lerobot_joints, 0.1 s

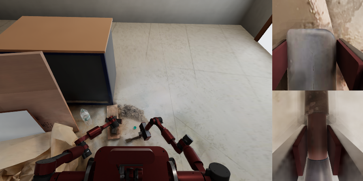R joints 144 -92 -142 -31 61 75 -87, 469 -88 21, -11 32 -94, 95 30 -1, 19. L joints -118 -96 145 -52 -5 59 -47, 617 180 40, 34 -5 -94, -10 -100 2, 49. Camera -80 -3 1425, 64 -2 -77, -1 -100 2
{"right_j1.pos": 144.4, "right_j2.pos": -91.6, "right_j3.pos": -141.6, "right_j4.pos": -31.1, "right_j5.pos": 60.7, "right_j6.pos": 75.0, "right_j7.pos": -86.6, "right_grip.pos": 21, "left_j1.pos": -118.1, "left_j2.pos": -96.1, "left_j3.pos": 144.5, "left_j4.pos": -52.0, "left_j5.pos": -5.4, "left_j6.pos": 59.4, "left_j7.pos": -47.2, "left_grip.pos": 53}

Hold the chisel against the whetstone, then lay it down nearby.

{"right_j1.pos": 144.5, "right_j2.pos": -90.4, "right_j3.pos": -141.1, "right_j4.pos": -34.9, "right_j5.pos": 60.4, "right_j6.pos": 77.1, "right_j7.pos": -84.1, "right_grip.pos": 0, "left_j1.pos": -118.1, "left_j2.pos": -96.1, "left_j3.pos": 144.5, "left_j4.pos": -52.0, "left_j5.pos": -5.4, "left_j6.pos": 59.4, "left_j7.pos": -47.2, "left_grip.pos": 6}
